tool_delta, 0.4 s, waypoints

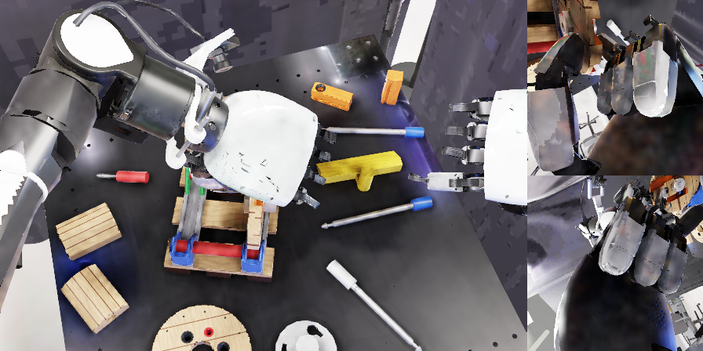R 205 538 290, -25 97 -7, 96 24 -14, 52, tips 31 109 73, 32 32 80, 25 75 6, 39 75 -6, 52 74 -22. L -5 577 314, -1 100 -2, 99 1 -12, 12, tips 24 -86 66, 22 -47 69, 23 -72 9, 39 -70 -3, 56 -67 -12. Camera 698, 0 87 49, 100 0 0

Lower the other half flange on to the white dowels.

R507498502503497506479t500499500i500500500 L500500500500500500525
